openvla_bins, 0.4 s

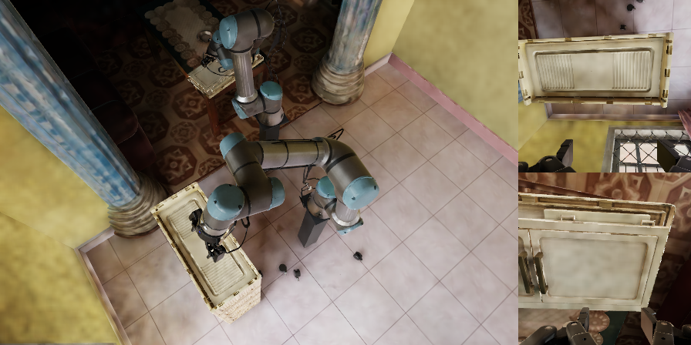R -308 -662 2013, -35 14 92, -67 66 -35, 60. L -168 208 987, -32 48 82, 54 80 -26, 88. Camera 2162, 0 -46 -89

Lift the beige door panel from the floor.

177 107 159 127 131 128 175 128 128 128 128 128 128 255
